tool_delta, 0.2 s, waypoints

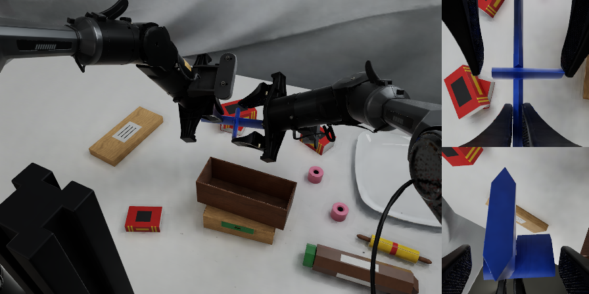R 43 471 523, -71 58 40, -16 42 -89, 71. L -8 459 532, 47 84 28, -16 39 -91, 8. Camera 616, 0 72 70, 100 0 0

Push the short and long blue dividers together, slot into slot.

R501501469500500500499 L500500500500500500492
